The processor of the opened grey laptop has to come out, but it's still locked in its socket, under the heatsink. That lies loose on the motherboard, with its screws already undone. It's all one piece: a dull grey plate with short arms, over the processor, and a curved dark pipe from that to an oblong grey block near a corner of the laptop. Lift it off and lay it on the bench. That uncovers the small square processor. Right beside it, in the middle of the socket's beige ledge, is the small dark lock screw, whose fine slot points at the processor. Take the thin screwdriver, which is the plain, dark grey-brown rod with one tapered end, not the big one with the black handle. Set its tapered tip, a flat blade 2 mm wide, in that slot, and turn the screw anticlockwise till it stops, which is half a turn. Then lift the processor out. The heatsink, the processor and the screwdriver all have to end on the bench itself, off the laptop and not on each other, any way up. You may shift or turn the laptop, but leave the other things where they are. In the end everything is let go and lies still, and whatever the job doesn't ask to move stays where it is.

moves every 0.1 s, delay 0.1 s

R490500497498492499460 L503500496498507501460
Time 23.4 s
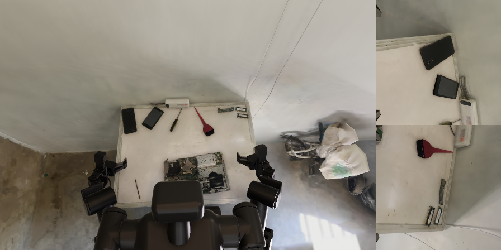C568 R566779333476558578596501529107e563773219 L400783326517560578598499479107e412773212

R479500495495485497460 L506500492495514502460
R476501494494482496460 L504501489494517503460
R474499494495481496463 L503502489494517503460
R476500494495481496477 L503502489494517504462
R475500494495481496487 L503502489494517504474e463481497
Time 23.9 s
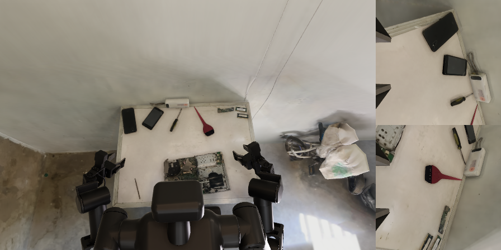C568 R554779331457566562582501557048e576769223 L404783322536567565588500452042e399768211

R476501495495482495500 L504502489494517504488
R476500495496482495500 L503503489494517505500
R475500495496481495500 L504503490494517505500
R475501495497481494500 L504503489495517505500
R476501495497481494500 L505503489495517505500
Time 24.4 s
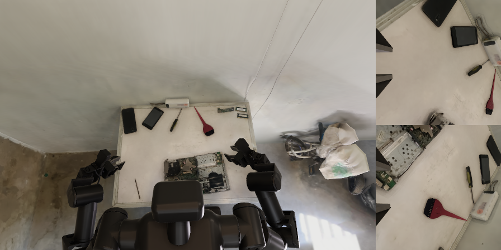C568 R541780328446574540560500580045e590762234 L406783316548575546569500428030e384759212

R476501494497481494500 L505504489495517505500
R476501495498481494500 L506504489496517505500
R475501495498481494500 L506504488496517505500
R476501495498481493500 L506505488496517505500
R476501495499481493500 L505505489496518506500
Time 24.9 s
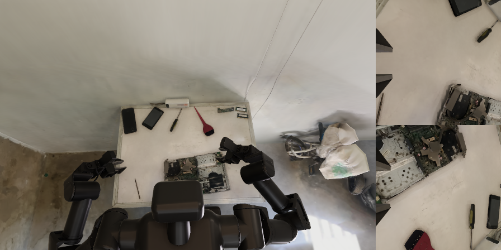C568 R528781325444581517530501595045e598754249 L409785311551582526545501410030e374751215

R476501496500481493500 L506505489496518506500
R476501496500481493500 L505505489497517506500
R476501496501481493500 L505505489498517506500
R476502496501482494500 L505505489498517506500
R476502496501482494500 L505505489498517507500
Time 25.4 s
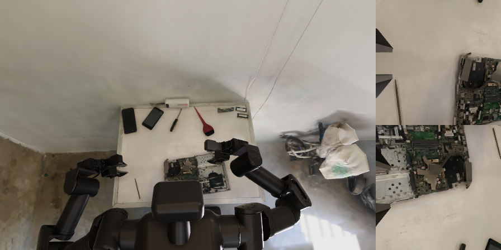C568 R516783322451587499498500600045e598748266 L412786306548588508515501401030e367743219

R475502496502481494500 L505506489499517507500
R474502496502481494500 L505506489499518507500
R474503496502481494500 L505506489499518506500e486478512
R474503496503481494500 L505506490500517506500e486477512
R474503495503481494500 L504506488500517507500
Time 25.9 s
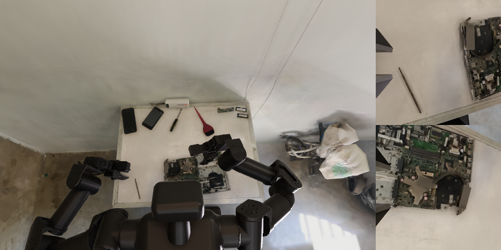C568 R504785319464592486465500594045e590745281 L414789301538592495484501401030e361735225

R474504495503481494500e480487530 L505507488500518507500
R474504496504481495500e480485530 L505506489501518506500
R476503497505482495500 L505506490502517506500
R476504496505482495500 L505506489502517506500
R475505495505481495500 L506507489502518506500
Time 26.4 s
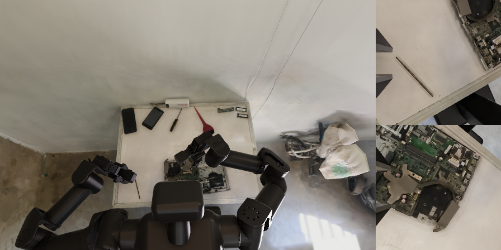C568 R491787317478596482437499577045e580741294 L417792295524596488455500411030e357726230

R475505495505481495500e474485524 L505507490503518506500
R474505495505481496500e473482524 L505506490503518505500
R476504498506481496500 L505506490503517505500
R475506497506481496500 L505507490504517505500
R475506495506482496500 L506507490504518505500
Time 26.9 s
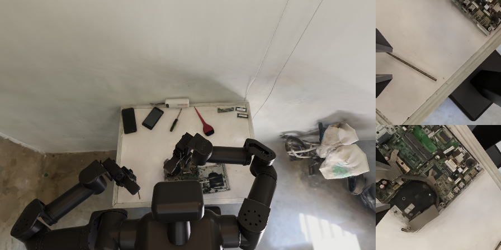C568 R479790315491599486415499552045e567735304 L419795290512599489430501429030e356721236

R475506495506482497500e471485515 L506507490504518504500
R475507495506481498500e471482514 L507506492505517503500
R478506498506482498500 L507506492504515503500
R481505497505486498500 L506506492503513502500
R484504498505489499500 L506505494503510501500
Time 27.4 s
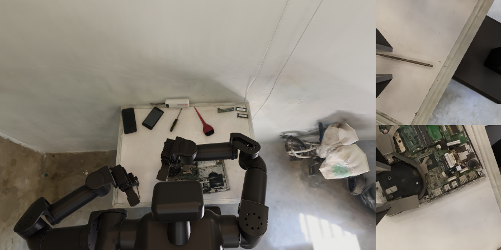C568 R468793313498600493403500524045e554730309 L421799286503600495412500452030e356723237

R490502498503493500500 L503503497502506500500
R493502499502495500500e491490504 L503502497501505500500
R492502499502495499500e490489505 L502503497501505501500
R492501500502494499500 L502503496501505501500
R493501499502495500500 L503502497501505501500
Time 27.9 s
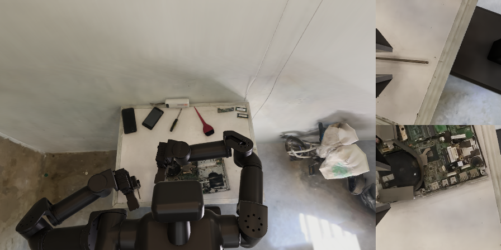C568 R463795312499600497401500513045e549728311 L422800285501600498408500461030e356725236

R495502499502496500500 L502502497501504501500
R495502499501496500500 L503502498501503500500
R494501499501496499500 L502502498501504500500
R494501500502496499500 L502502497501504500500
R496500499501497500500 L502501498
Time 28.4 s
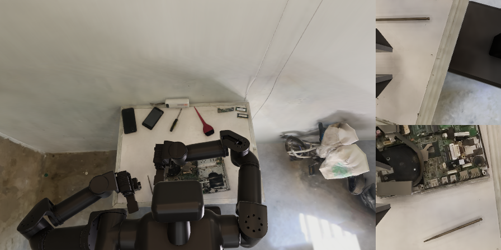C568 R460795312500600500400500506045e546727312 L423801284500600500405500467030e357726236

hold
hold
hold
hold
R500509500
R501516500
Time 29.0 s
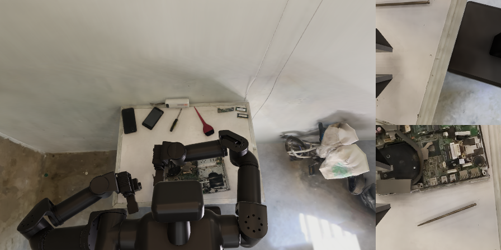C568 R460796312499600500400499505045e545727311 L423801284500600500405500468030e357726236

R502517498
R501513498
R500511498
R500511498
R500508498
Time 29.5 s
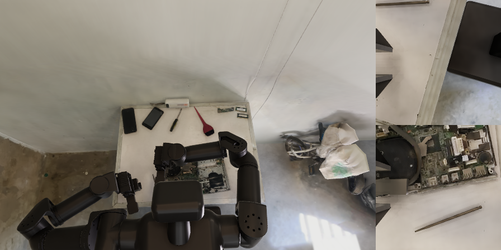C568 R461803312500600500400500506045e545729311 L423801284500600500405500468030e357726236

R500507498
R500506499
R500507498
R500507499e500510496
R499506498e500510496
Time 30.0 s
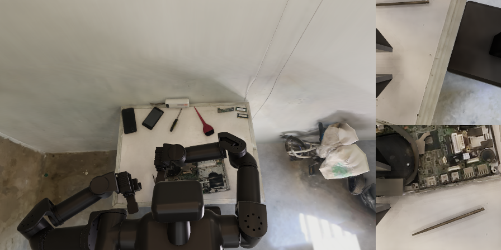C568 R461806312500600501400500505045e544731310 L423801283500600500405500468030e357726236

R499503497
hold
hold
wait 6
R500500500500500500460
R500500500500500500460
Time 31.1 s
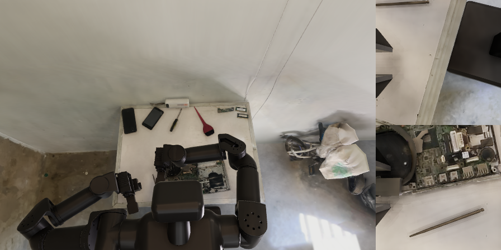C568 R461806312500600500400500505034e544733309 L423801283500600500405500468030e357726236

R500500500500500500467
R500500500500500500478
R500500500500500500478
R500500500500500500478
R500487501 L498493503500505500500
R500473502 L497486505500510500500
R502475518500498501490 L494485511501513501500
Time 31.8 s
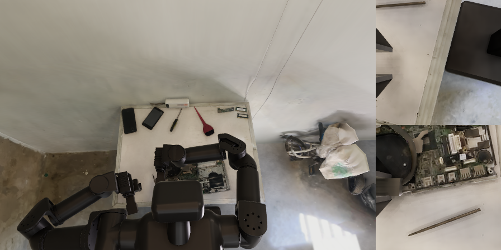C568 R460802311500600499400500505023e545731310 L423799283500600499403500475030e357726237

R505485532500497501490 L493487514502516501500
R508494541500497501490 L496490514501515499500
R508498541499497502490 L496491513501513499500
R508500537499498501490 L497493511501511500500
R508501537499498500490 L497493510501511500500
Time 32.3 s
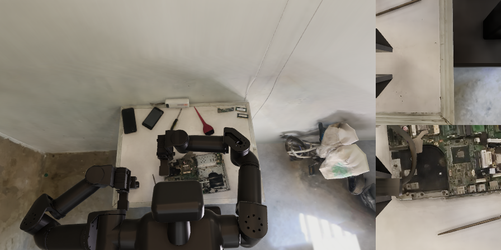C568 R464799328498600497400498496023e544726312 L420794288499600499400499503030e358729242

R506502538499497501490 L498493510501512499500e501501512
R506503538499497501490e487498500 L497492510501511500500e500498513
R507505538499497501490e483500499 L496491511501513500500
R506508536499497501490 L495490512501515500500
R504507525499498501490 L497493510501510500500
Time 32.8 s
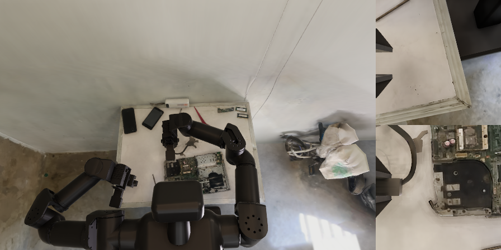C568 R467801344496600494401495490023e539725312 L419791291499600499403500525030e359730248

R503509518 L498493510501511500500
R503514516500499500490 L497491510500515499500e501494519
R503519510 L496490513501517499500e501490522
R502519503 L493489513502515501500
R501516499 L496492510501510501500
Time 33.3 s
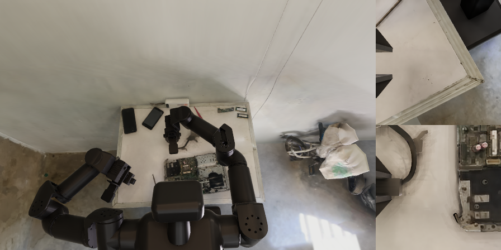C568 R469808350496600495401495488023e530725311 L417787295500600500413500549030e361730256

R500508500 L498493509500510500500
R499502500 L498493509500512499500e501489516
L498493509501511499500e500485515
L495493508502506501500
L496495506501504501500
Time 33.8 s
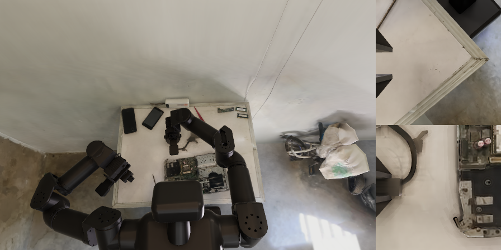C568 R469810350495600495401494489023e530727310 L416785298500600500422500563030e362727262

L497496504500506500500
L498495505500507500500
L498495505500506500500e500487510
L499495505500506500500e498478511
L497494507502504501500
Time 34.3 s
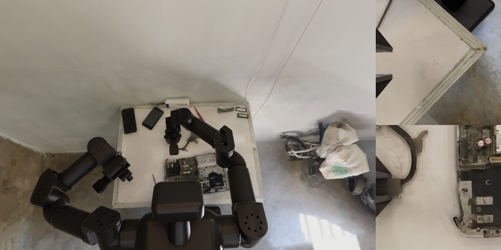C568 R469810350495600495401494489023e530727310 L416784299501600498430502571030e362724265

L497495506
L498498501
hold
hold
hold
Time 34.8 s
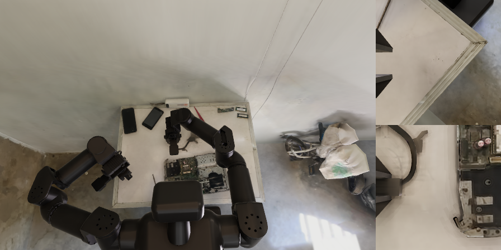C568 R469810350495600495401494489023e530727310 L415783300500600500431500572030e362721266

hold
R500501500500500500520
R500501500500500500520
R500500500500500500518
R500498501500500500506
R500498501
R500498501
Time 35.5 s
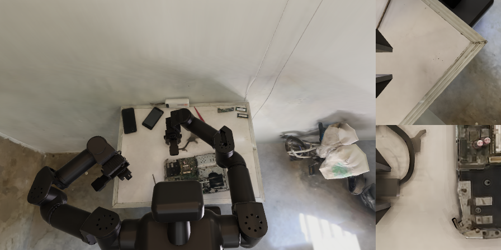C568 R469810350495600495401494489042e531727310 L415783300500600500431500572030e362720266

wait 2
R500486500
R500472499
R495469489501499501488
R492475477501498501488
R489484467501496501491
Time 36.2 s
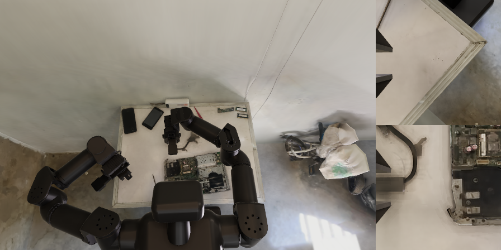C568 R467799345495600495401495487033e536726312 L415783300500600500431500572030e362720266

R489489466501496500500
R490493468500496500500
R489495468500496501500
R490497466501497501500
R489498463501496500500
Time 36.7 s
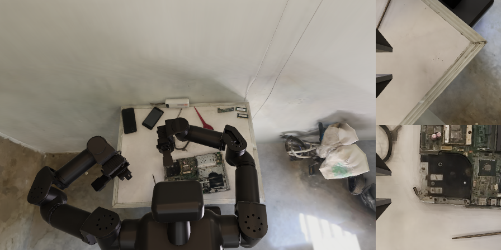C568 R460795330495600497402494481031e541727312 L415783300500600500431500572030e362720266

R494500477
R493501478500498500500
R490502471501498500500
R487503462500496501500
R492502475500497500500
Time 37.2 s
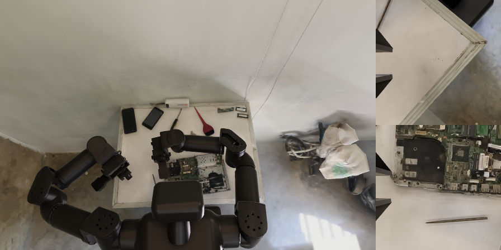C568 R455795316495600498403494477031e541730311 L415783300500600500431500572030e362720266

R493503476500497500500
R491504471501497500500
R489505464500496500500
R492504475500497500500
R494504481500497500500
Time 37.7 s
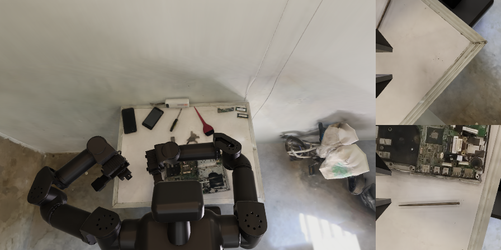C568 R450796304495600499404495472031e537733309 L415783300500600500431500572030e362720266

R495505482
R495505481
R496504485500498500500e495499500
R496503488e495497501
R497502491
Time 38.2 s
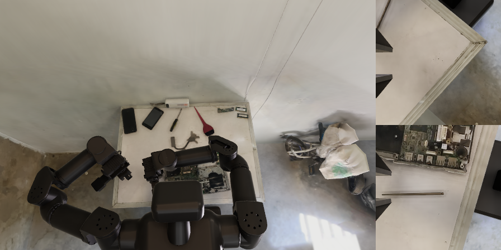C568 R448798297495600499405495470031e534734308 L415783300500600500431500572030e362720266

R498502492
R498502493
R498502493500499500500
R498502493
R498502493
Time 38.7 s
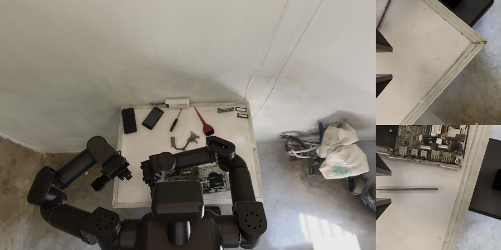C568 R446798294495600500405495469031e533734308 L415783300500600500431500572030e362720266

R499502495
R500502497
R500501498
R500501498
hold
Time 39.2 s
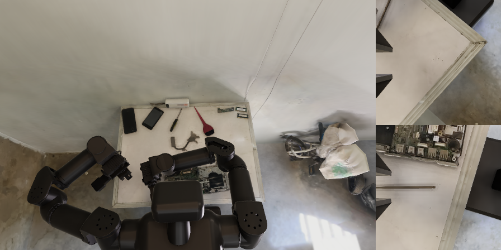C568 R446799293495600499405495469031e532735308 L415783300500600500431500572030e362720266

hold
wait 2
R500511500500499501491
R499519500500499501491
R501519500500500499494
R500515500
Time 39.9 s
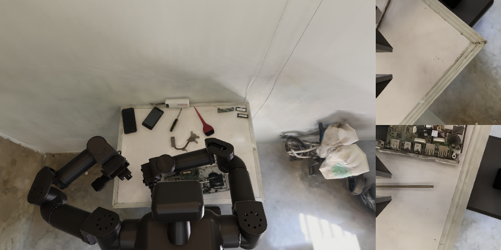C568 R446804293494600500405495468023e532736307 L415783300500600500431500572030e362720266

R499513500
R500512500
R500509500e500511494
R500508500e501511494
R499507499
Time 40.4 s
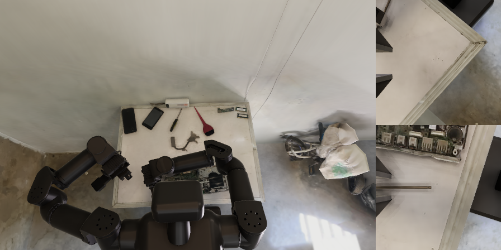C568 R446809293495600500406495468023e531739305 L415783300500600500431500572030e362720266

R499506501
R499505501
R500504500
R501505500
R501507500e502509495
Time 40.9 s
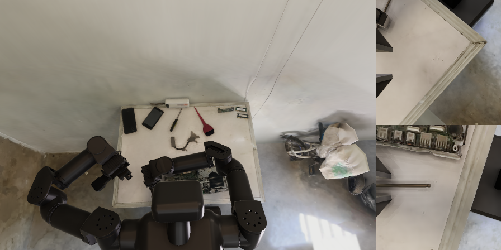C568 R445810293494600500405495468023e531741304 L415783300500600500431500572030e362720266

R501506500e502509495
R501506500
R500500500500500500500
R500500500
R501496500
R501496500
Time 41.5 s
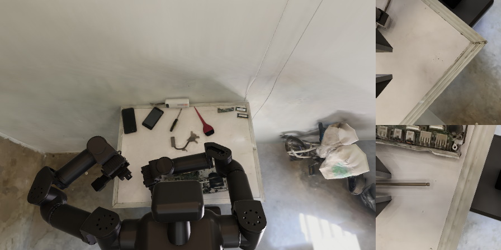C568 R445810292494600500406495467024e531742304 L415783300500600500431500572030e362720266

R500497501
R500499503
R500499503
R502500504499501499500
R503500504498502499500
R503500505
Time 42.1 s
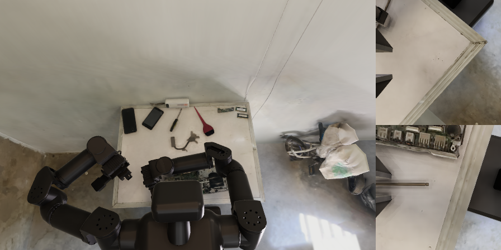C568 R445809292495600499405495468023e531742304 L415783300500600500431500572030e362720266

R503501505
R502501504
R501500503
R501500502
hold
hold
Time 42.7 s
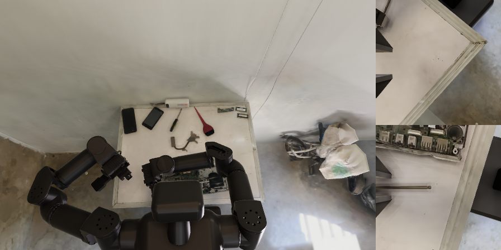C568 R446810294495600498405495469023e532742304 L415783300500600500431500572030e362720266

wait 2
R500501500
R499502500
R499503500
R499503499
R499502497
R499502497
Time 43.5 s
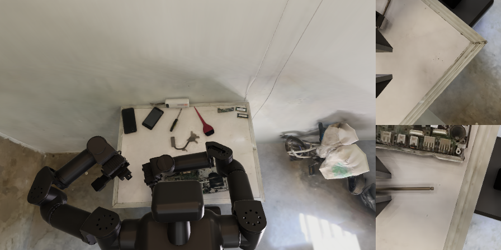C568 R446810294495600499405495469023e532742304 L415783300500600500431500572030e362720266

R499502497
R499502497
R500502497
R500502497
R500502497
R500502497
R500502497
R500502497
R500502497
R500502497
R500502497
R500502497
R500502497
R500501497
R500501497
R500501497499500500477
R500501497499500500477
R500501498500500500486
hold
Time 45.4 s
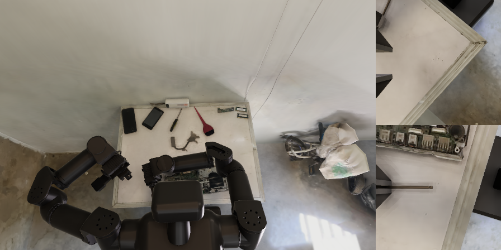C568 R446810294495600498405494469005e531742304 L415783300500600500431500572030e362720267

hold
hold
R501488500 L512498504503508503500
R502476500 L523495508506515505500
R507471508498505500497 L532493510508518505500e516490535
R514475515496509499497 L531492511509518505500e517486535
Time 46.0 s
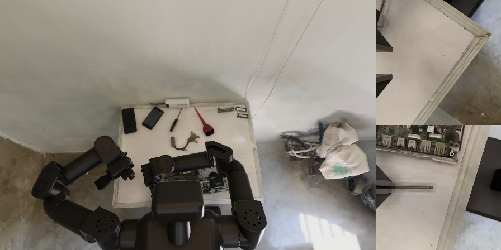C568 R447804293496600496405495471005e534741305 L422782302495600507443491582030e366720274

R522480520495513498497 L530491512510519506500
R524482521494514498497 L530492512510519505500
R527484522493515499497e530487509 L531493510509519504500
R527485522493516499497e532485509 L531494510510519504500e524485530
R529485526494516498497 L531495510510519503500e525483529
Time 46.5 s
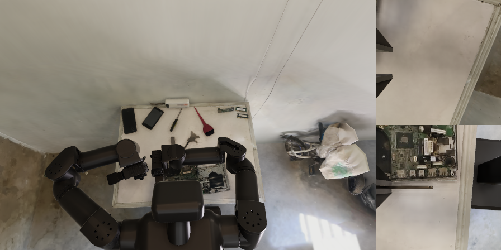C568 R459796301496599484400496496005e546738307 L437779306493596526472473592030e377715289

R529486524494516499497 L530492511511519503500
R529487524493516500497 L530493510511518502500
R529488522492516500497e533488500 L531495509510518501500
R528489522493516501497e533487499 L532496508510519501500e524493518
R529489524494516501497 L532497508510519500500e524493517
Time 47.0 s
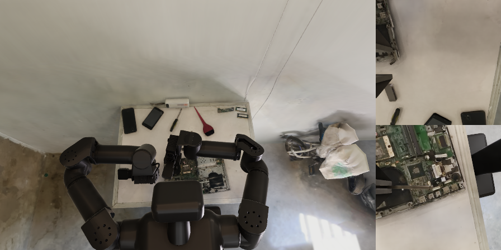C568 R474791310491596472403497523005e562734306 L452776311502590544502455590030e389711299

R529490523493516501497 L531495509510519499500
R528490523493516502497 L531496508510518499500
R528492523493517503497 L532495508510518498500
R529493523493517503497 L532496507510518497500
R529494522494517503497e528493489 L531495507510518496500
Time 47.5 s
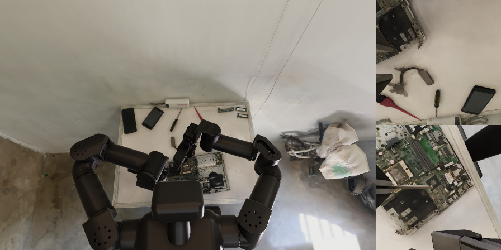C568 R488787320478591464413499550005e576732301 L468774316521580557526439575030e396707304

R529493523494516503497e526492489 L530497506509519497500e500488500
R530494524494516503497 L529498504509519496500e498473499
R528494524494516504497 L527499505509518496500
R518497514497510503497 L511501503505510499500
R516497512498508502497 L509501504504508499500e505471500
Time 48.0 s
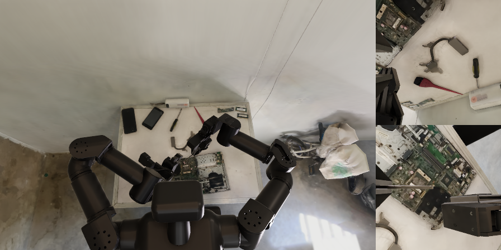C568 R501786329463585463429500570005e587730295 L481773319543569558540427556030e397698304

R515496512497509503497 L516499505505510497500e507471500
R518497514497510503497 L514498507506510498500
R512497510498506502497 L508500504503507499500
R506498505 L507501503503506499500
R501497502 L508501504503506499500
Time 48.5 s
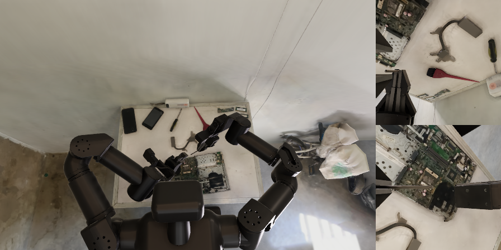C568 R506785332456582463436500577005e590730292 L488772321555562555543422545030e399689303

R501498501 L508502503502505499500
R501497502 L506501503502504499500
R501497502 L506501502502504499500
R501497502 L505501502501503499500
R501498501 L505500501501503499500
